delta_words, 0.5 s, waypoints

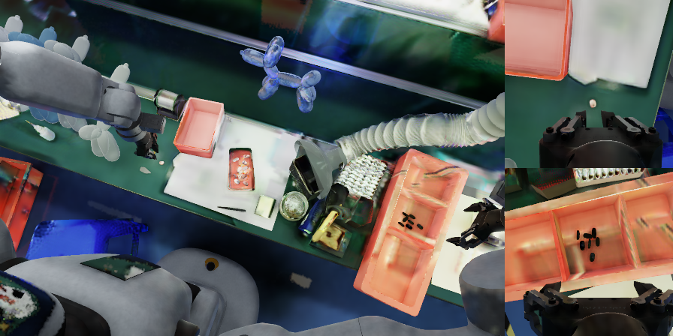R 543 816 124, -8 99 7, 63 0 77, 100. L -307 895 359, 0 100 -1, -12 -1 -99, 23. Camera 966, 0 94 33, 100 0 0

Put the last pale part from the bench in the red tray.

R right 0 open 1 L left 3 down 57 tipaway 0 close 1
